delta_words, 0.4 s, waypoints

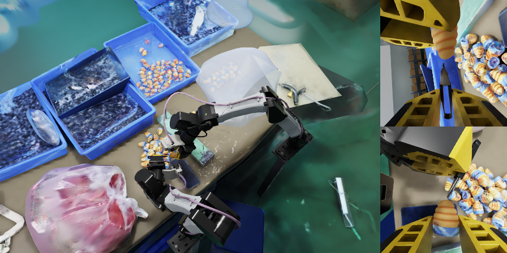R -56 1048 521, -49 83 -29, -51 0 86, 29. L -127 1048 497, 0 32 95, 4 95 -32, 13. Camera 1188, 0 85 53, 100 0 0

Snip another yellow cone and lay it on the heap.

R left 46 down 28 away 75 tipaway 1 cw 8 tipright 1 close 11 L close 3
